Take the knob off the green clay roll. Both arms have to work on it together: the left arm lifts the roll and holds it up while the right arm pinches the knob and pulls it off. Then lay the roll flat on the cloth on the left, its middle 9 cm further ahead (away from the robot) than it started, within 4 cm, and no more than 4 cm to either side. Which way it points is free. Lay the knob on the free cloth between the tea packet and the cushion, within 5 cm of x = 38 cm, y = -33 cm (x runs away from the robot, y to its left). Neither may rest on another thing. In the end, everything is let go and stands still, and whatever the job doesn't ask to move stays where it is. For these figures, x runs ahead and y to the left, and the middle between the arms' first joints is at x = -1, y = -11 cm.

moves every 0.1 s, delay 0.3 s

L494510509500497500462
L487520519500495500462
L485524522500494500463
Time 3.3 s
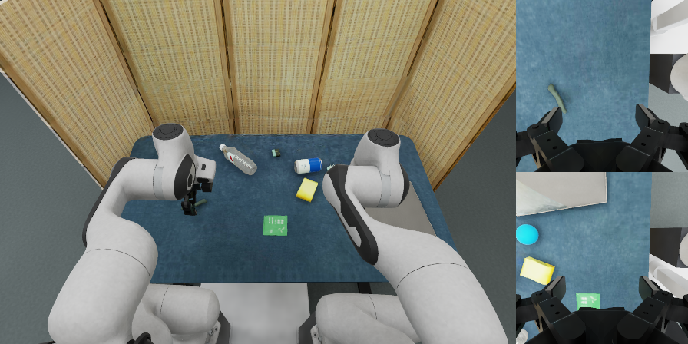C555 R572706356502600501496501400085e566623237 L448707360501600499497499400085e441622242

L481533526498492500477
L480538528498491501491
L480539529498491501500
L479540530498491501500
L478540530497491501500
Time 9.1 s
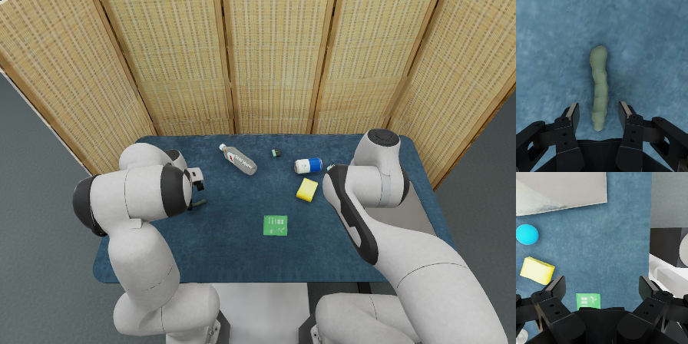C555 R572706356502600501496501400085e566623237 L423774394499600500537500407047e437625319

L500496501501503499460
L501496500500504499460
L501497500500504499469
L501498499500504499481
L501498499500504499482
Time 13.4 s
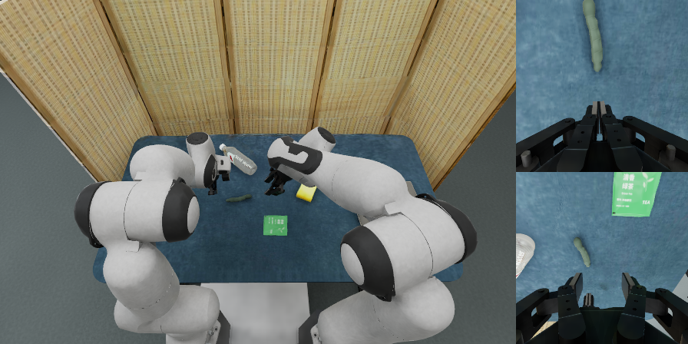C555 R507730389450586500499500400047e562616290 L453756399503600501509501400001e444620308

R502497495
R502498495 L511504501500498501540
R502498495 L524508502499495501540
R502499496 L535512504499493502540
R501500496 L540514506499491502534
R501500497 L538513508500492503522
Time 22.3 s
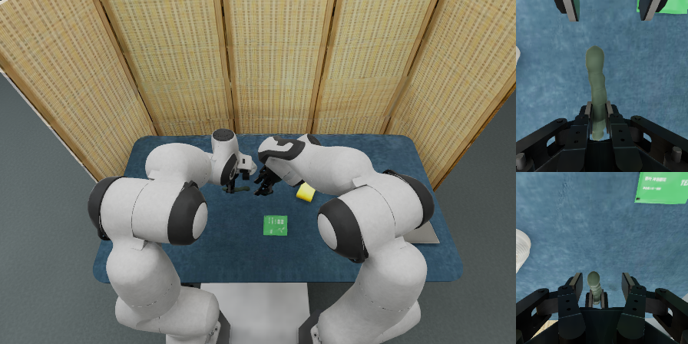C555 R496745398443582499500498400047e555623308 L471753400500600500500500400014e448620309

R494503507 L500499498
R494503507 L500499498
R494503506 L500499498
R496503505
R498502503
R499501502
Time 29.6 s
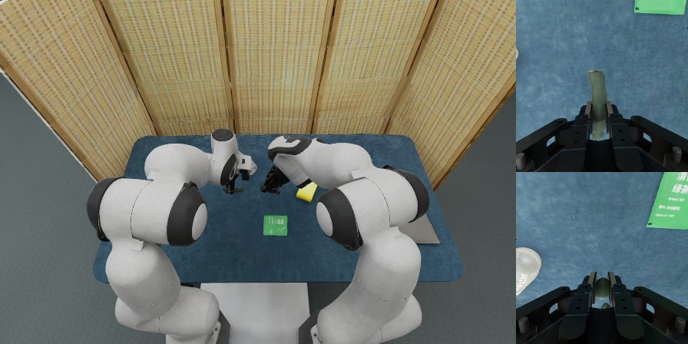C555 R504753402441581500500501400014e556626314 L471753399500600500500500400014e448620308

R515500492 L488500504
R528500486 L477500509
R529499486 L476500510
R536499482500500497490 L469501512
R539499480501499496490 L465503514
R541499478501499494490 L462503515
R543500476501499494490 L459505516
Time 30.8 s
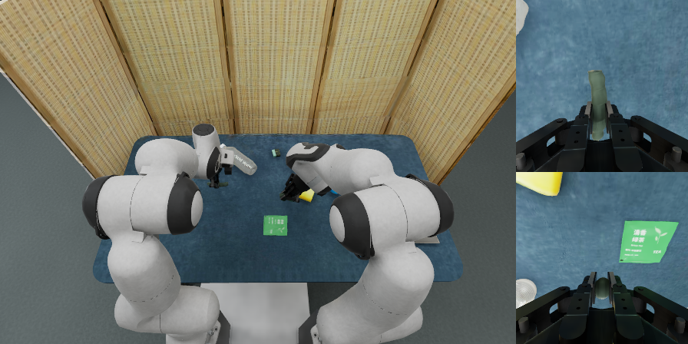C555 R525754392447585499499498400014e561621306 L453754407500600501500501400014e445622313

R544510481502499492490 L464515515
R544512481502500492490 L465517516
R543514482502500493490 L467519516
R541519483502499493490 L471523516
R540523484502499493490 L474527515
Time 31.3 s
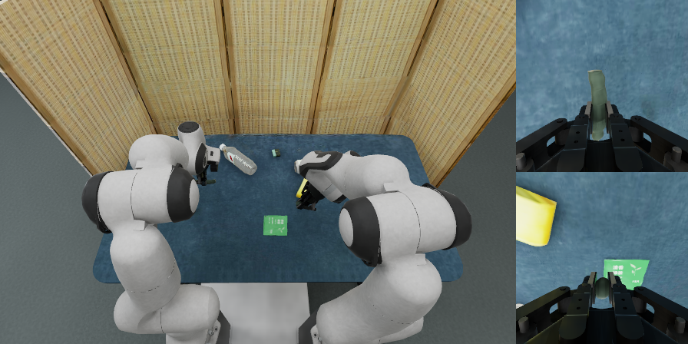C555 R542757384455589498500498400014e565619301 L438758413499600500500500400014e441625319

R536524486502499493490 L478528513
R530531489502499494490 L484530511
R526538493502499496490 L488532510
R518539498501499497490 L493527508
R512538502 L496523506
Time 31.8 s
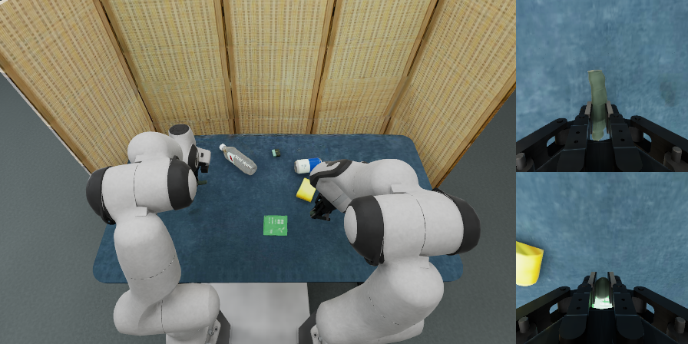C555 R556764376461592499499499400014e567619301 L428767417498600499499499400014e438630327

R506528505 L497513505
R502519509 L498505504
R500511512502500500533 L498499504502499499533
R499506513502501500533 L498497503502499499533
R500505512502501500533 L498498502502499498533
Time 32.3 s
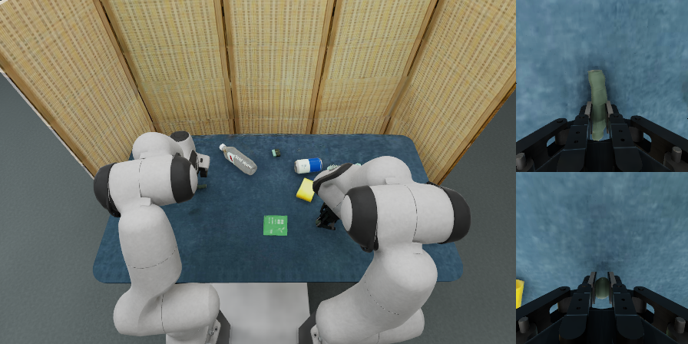C555 R562774372464593498500498400014e567621307 L426777418498600498499498400014e437636334

R500506511502501500523 L498498502502499498524
R500506510502501500510 L498498502501498498513
R500506510 L499498502
R500506510 L499498501
R500506510
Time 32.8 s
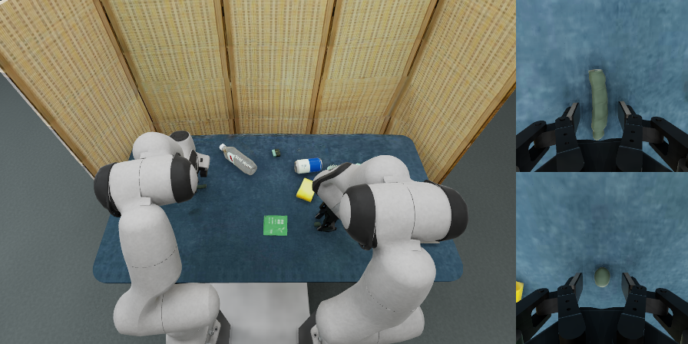C555 R561774372464593498501498400047e567622308 L426777419498600499499499400046e437636334

R500506510
R501506509
R501506506
R501505504
R501503502
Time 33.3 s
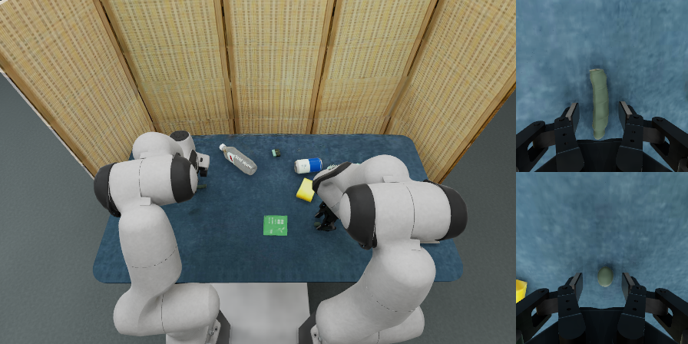C555 R561774374464593500500500400047e567622309 L426777419498600499499499400047e437636334

R500490501 L501487501
R500477501 L502476501
R500459501 L502458500
R500443499 L503443497
R500431496 L503432495
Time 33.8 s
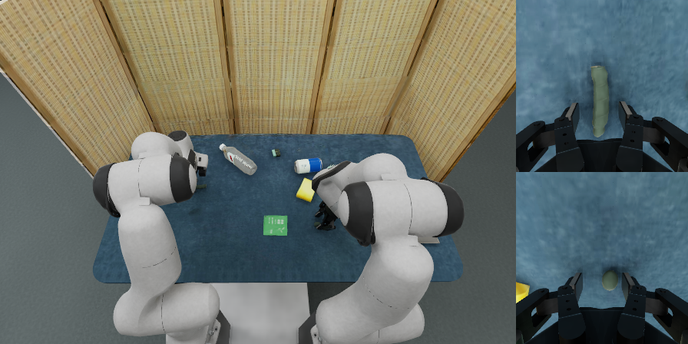C555 R561776375464593500500500400047e567623311 L425777419500600499501499400047e436636334

R500426493 L503428493
R500444488 L503446491
R500465485 L503467490
R501485483 L502487490
R502497483497501498500 L502499490
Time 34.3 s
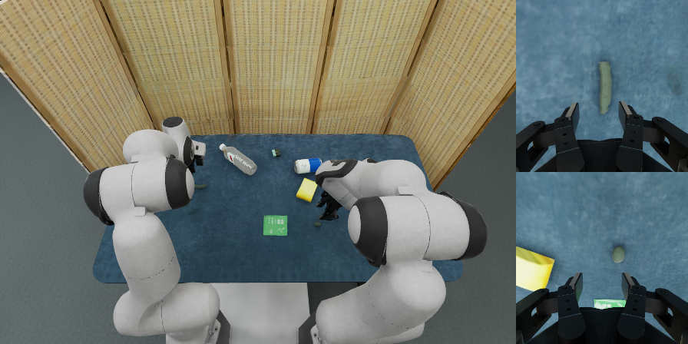C555 R561758379464593501501501400047e568618298 L425759421500600500501500400047e437630326

R503500485496501498500 L502502489
R503499487497501498500 L502501490
R502498489497501499500 L502501491
R502497490 L502500491
R502497490 L502500491
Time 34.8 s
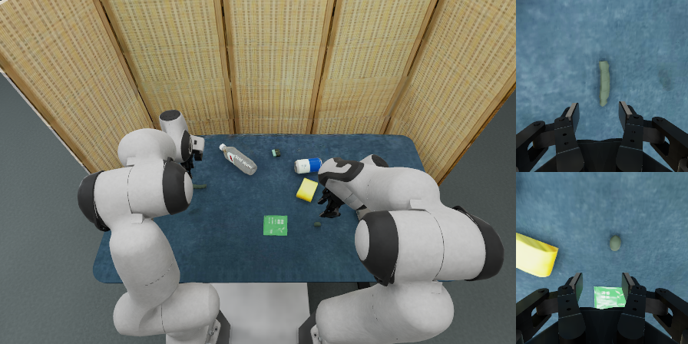C555 R561753378463593502500502400047e569616290 L425753421500600500501500400047e437627322

R502497490 L502500491
R502497490 L502500491
R502497490 L502500491
R502497491 L502500492
R501497493 L502498494
R500496495 L501497496
R499496496 L500496497
R498496497 L500495497
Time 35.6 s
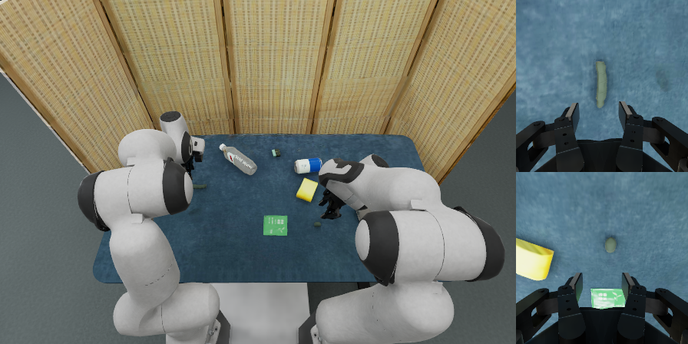C555 R562753376464593500500499400047e569616290 L425754420500600499501499400047e438627322

R498497497 L500495497
R498497497 L500495497
R498497497 L500495497
R498497498 L500495497
R498497498 L500496497
R498497498 L500496497
R498498498 L500498498
R498498498
R499498499
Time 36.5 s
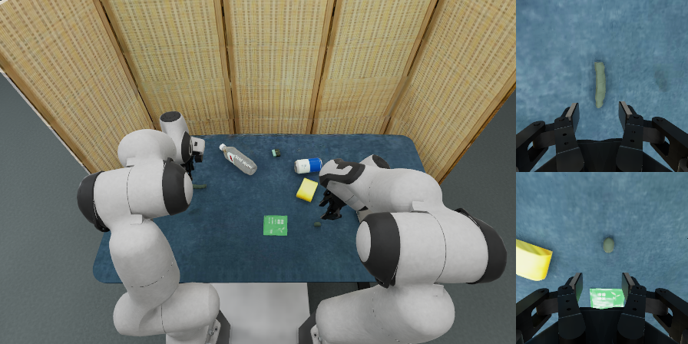C555 R562753375464593500500499400047e570616289 L425753420500600499501499400047e438627321

R499498499
hold
hold
hold
hold
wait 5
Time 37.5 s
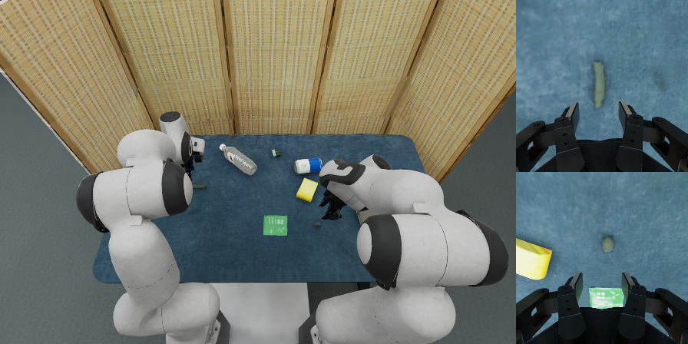C555 R562752375464593500500499400047e570615288 L425753419500600499501499400047e438626321

hold
hold
hold
hold
hold
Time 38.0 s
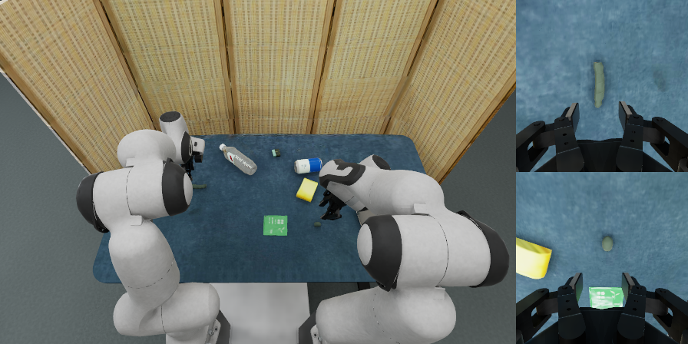C555 R561752375464593500500500400047e570615288 L425753419500600499501499400047e438626321

done
